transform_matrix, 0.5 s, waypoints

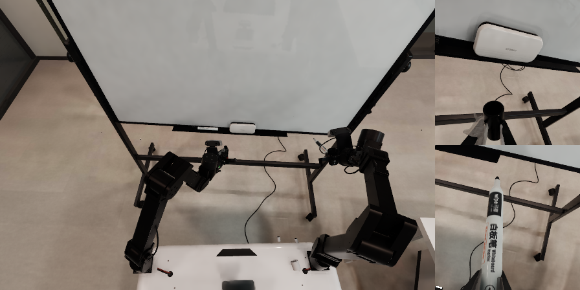R 341 -389 159, 60 13 -79, 17 -98 -3, 14. L 461 4 18, 84 -44 -33, -31 -87 38, 15. Camera -127 27 919, 57 1 -82, -1 -100 -2
right matrix: 0.780 0.172 0.601 0.341 0.117 -0.985 0.130 -0.389 0.615 -0.031 -0.788 0.159; gripper: 0.014
left matrix: 0.450 -0.313 0.836 0.461 0.212 -0.872 -0.441 0.004 0.868 0.375 -0.326 0.018; gripper: 0.015

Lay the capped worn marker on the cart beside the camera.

right matrix: 0.894 0.289 0.343 0.288 0.221 -0.949 0.224 -0.240 0.390 -0.125 -0.912 0.170; gripper: 0.000
left matrix: 0.017 -0.692 0.721 0.392 -0.323 -0.686 -0.651 0.000 0.946 -0.222 -0.235 0.041; gripper: 0.000
